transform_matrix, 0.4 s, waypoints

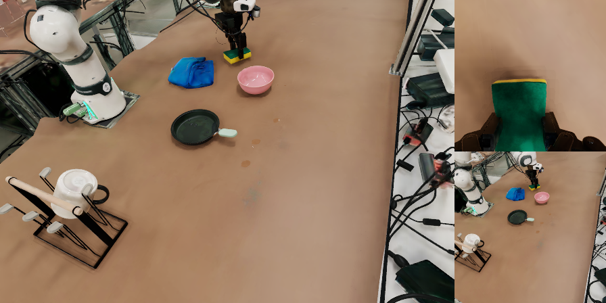R 365 452 34, 0 -1 -100, 80 -60 0, 47. Camera 839 -532 641, -35 56 -75, 91 41 -12
matrix: 0.601 0.799 0.000 0.365 0.799 -0.601 -0.005 0.452 -0.004 0.003 -1.000 0.034; gripper: 0.047

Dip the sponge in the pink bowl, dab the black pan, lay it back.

matrix: 0.603 0.798 -0.005 0.367 0.798 -0.603 -0.011 0.458 -0.012 0.002 -1.000 0.023; gripper: 0.007
